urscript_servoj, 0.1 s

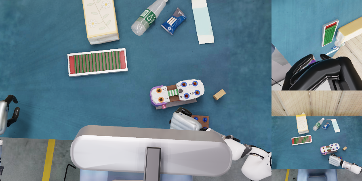R joints 47 -67 -12 -104 -100 51 -58, 300 -178 86, 11 -13 -99, 19 98 -11, 22, tips -22 103 111, -42 121 137, -43 79 92, -54 79 74, -68 84 61. L joints -11 -69 8 -91 79 95 7, 320 420 187, 42 -61 -67, 88 9 47, 14, tips 28 98 113, 53 113 133, 49 78 87, 63 78 74, 72 83 55. Camera 209 1 1117, 19 1 -98, 3 -100 0
servoj([0.8174, -1.1760, -0.2164, -1.8091, -1.7371, 0.8910, -1.0157]) # right
rq_move(199) # right
set_thumb([-0.022, 0.103, 0.111]) # right
set_index([-0.042, 0.121, 0.137]) # right
set_middle([-0.043, 0.079, 0.092]) # right
set_ring([-0.054, 0.079, 0.074]) # right
set_little([-0.068, 0.084, 0.061]) # right
servoj([-0.1949, -1.2078, 0.1483, -1.5796, 1.3748, 1.6572, 0.1288]) # left
rq_move(218) # left
set_thumb([0.028, 0.098, 0.113]) # left
set_index([0.053, 0.113, 0.133]) # left
set_middle([0.049, 0.078, 0.087]) # left
set_ring([0.063, 0.078, 0.074]) # left
set_little([0.072, 0.083, 0.055]) # left

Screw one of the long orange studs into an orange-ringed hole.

servoj([0.7805, -1.1741, -0.2349, -1.7782, -1.7458, 0.9409, -0.8713]) # right
rq_move(183) # right
rq_move(209) # left
set_thumb([0.028, 0.099, 0.113]) # left
set_index([0.053, 0.113, 0.132]) # left
